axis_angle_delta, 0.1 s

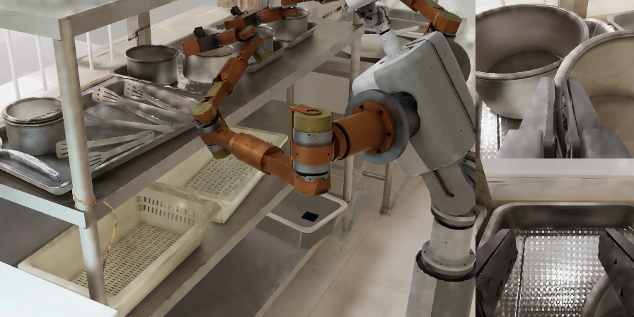R 966 -384 133, 95 -5 -31, -4 -100 4, 40. L 911 -107 133, 89 -24 -38, -27 -96 -1, 2. Base. Camera -275 1498 771, 47 -75 -46, -85 -53 0

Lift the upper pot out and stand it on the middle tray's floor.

right position: 0.0 0.0 0.0
left position: -0.3 0.4 -0.4; rotation: -0.64 -0.72 -0.27 0.2; gripper: 0.0
